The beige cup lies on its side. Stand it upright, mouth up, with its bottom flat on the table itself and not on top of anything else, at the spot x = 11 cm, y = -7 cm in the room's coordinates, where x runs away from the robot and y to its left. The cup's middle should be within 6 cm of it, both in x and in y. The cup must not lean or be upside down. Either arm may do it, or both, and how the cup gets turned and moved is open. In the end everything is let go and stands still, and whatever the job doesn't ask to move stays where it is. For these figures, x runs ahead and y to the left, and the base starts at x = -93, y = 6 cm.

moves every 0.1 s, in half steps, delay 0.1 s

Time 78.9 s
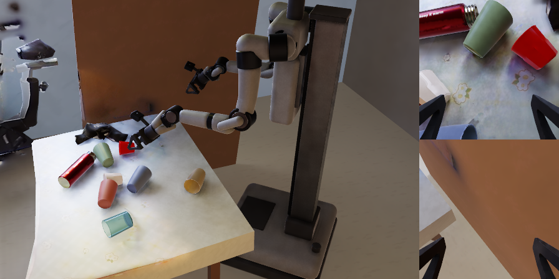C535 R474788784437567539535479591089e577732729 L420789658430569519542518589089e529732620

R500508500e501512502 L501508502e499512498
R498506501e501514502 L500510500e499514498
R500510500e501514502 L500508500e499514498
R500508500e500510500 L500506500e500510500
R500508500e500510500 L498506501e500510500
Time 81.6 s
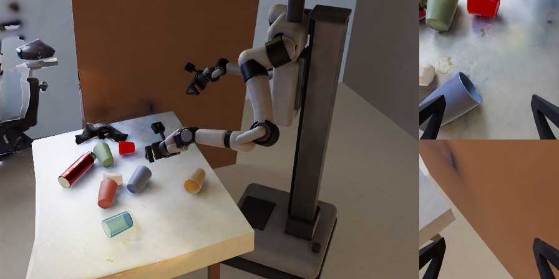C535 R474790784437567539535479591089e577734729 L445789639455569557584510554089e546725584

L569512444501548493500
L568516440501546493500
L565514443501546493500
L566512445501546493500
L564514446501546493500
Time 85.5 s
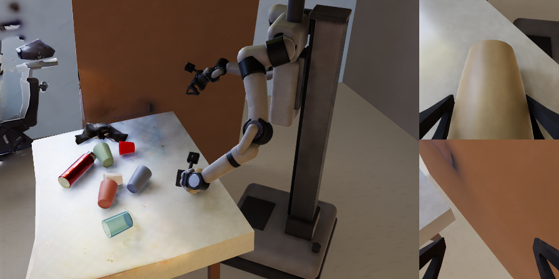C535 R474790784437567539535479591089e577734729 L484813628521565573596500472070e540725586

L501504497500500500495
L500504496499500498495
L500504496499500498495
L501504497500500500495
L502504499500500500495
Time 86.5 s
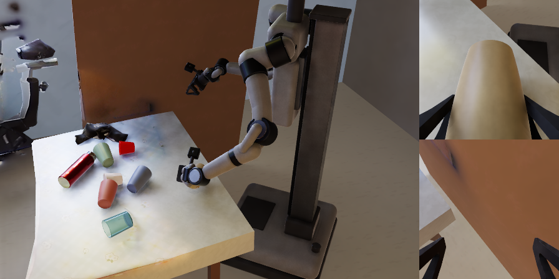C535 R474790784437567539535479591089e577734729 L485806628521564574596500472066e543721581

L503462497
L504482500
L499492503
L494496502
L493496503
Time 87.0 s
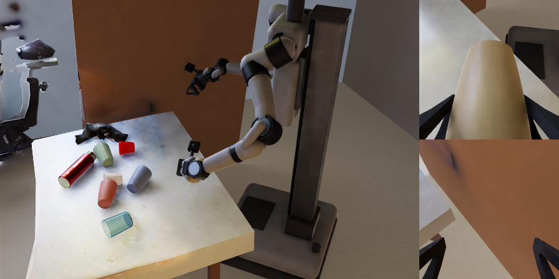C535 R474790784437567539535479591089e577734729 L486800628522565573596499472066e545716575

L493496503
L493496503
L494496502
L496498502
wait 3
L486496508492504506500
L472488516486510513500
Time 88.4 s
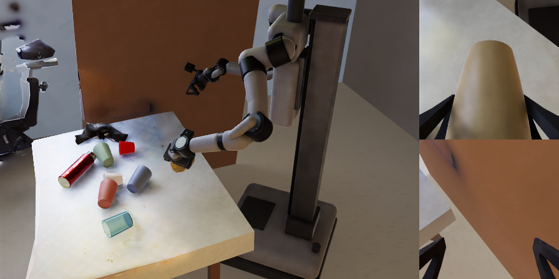C535 R474790784437567539535479591089e577734729 L472796635516582554590510457066e537713576

L417484555469524533500
L421486554469524533500
L423490549469524533500
L428494544468524531500
L432498540466522532500
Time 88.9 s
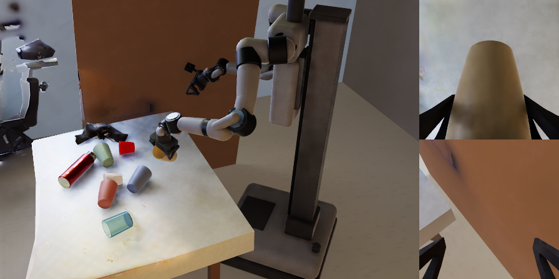C535 R474790784437567539535479591089e577734729 L453793646498597526573519435066e525714585

L437498540466522532500
L441500539466524532500
L445504535465524530500
L448504536468522531500
L454506535468522531500
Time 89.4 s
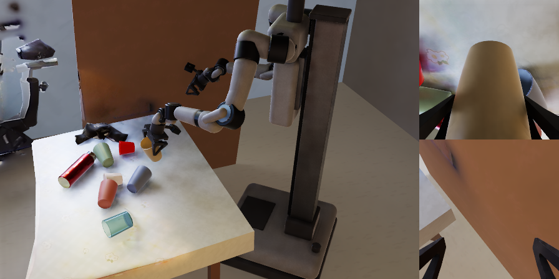C535 R474790784437567539535479591089e577734729 L436794654469595495550512414066e516716598

L458510534468524531500
L466520528471522528500
L471528523475518524500
L485540515488510512500
L497548512
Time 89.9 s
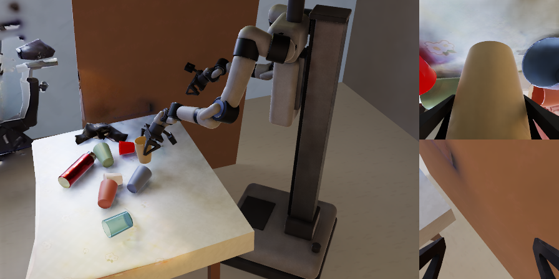C535 R474790784437567539535479591089e577734730 L427799659446582480533499405066e512718610

L499538507
L501530508
L498514510
L498504505
hold
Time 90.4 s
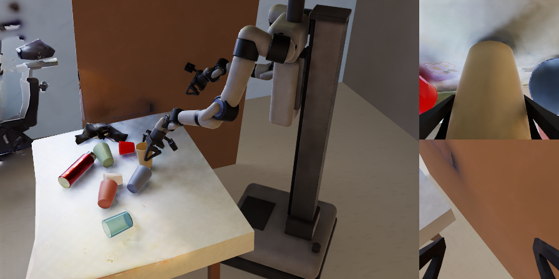C535 R474790784437567539535479591089e577734730 L428806660446582481531498405066e512720615

hold
hold
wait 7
L499504498
L499504498498500501525
L499504498500500500525
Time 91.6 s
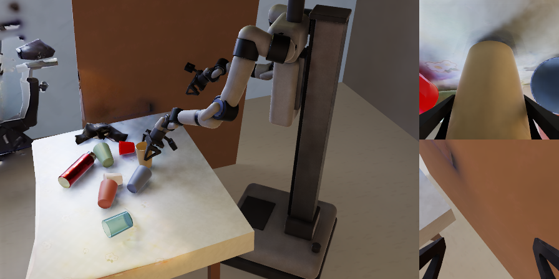C535 R474790784437567539535479591089e577734730 L427806660445581481531498405070e512720616

L501502502500500500516
hold
hold
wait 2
L508484503
L515464504
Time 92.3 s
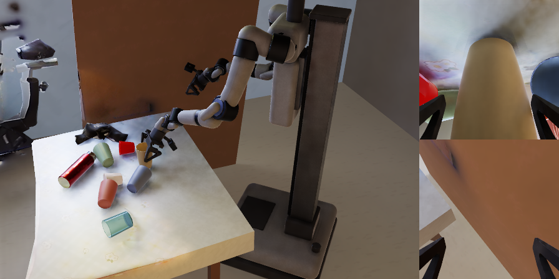C535 R474790784437567539535479591089e577734730 L427805660445581480532498405089e512719615

L525434507
L531422495
L533418496
L531422495
L524442494
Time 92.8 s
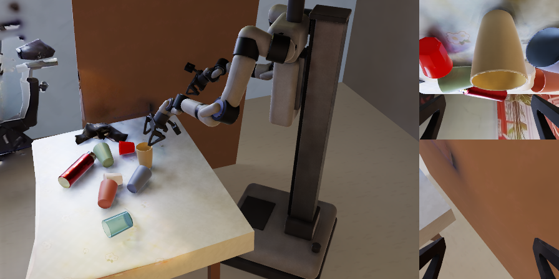C535 R474790784437567539535479591089e577734730 L433785664444581481531500405089e512715604

L515460494
L508484492
L505498496
L505506496
L505504496
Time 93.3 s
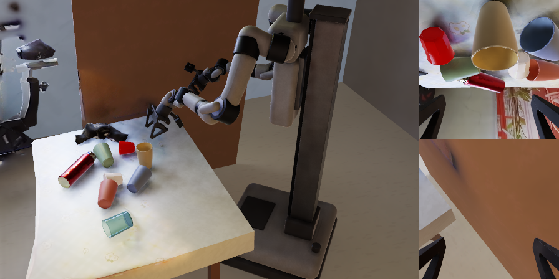C535 R474790784437567539535479591089e577734729 L435778664444581481531499405089e512712600

L505504496
L505504496
L504504498
hold
hold
hold
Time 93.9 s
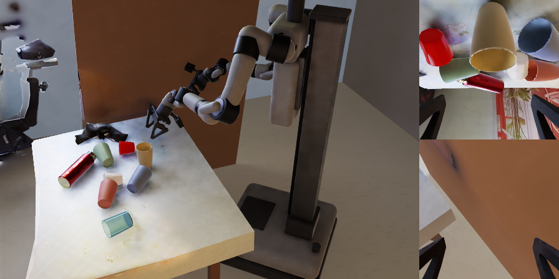C535 R474790784437567539535479591089e577734729 L435778664445581481531499405089e512712600

hold
hold
hold
hold
hold
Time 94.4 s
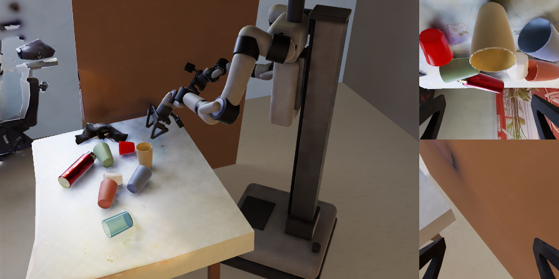C535 R474790784437567539535479591089e577734729 L435778664445581480531499405089e512712600

hold
hold
hold
hold
hold
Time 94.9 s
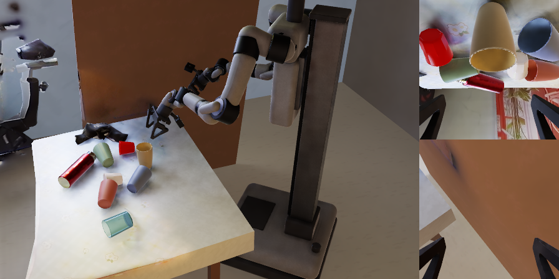C535 R474790784437567539535479591089e577734729 L435778664445581480531499405089e512712600

done
